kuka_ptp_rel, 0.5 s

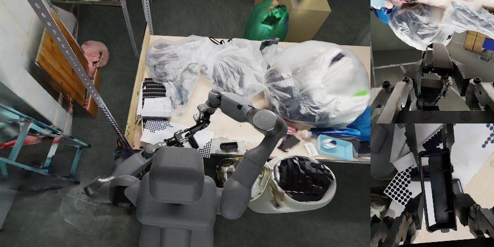R joints 60 64 -111 84 52 5 -61, 478 -86 177, -16 24 -96, 82 57 0, 42. L joints 54 -50 14 -109 143 3 -13, 448 -46 168, 57 -82 -1, 81 57 -12, 40. Camera -109 -20 1342, 46 2 -89, 9 -100 2

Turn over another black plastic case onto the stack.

R: GRIP(34.9)
L: GRIP(62.6)
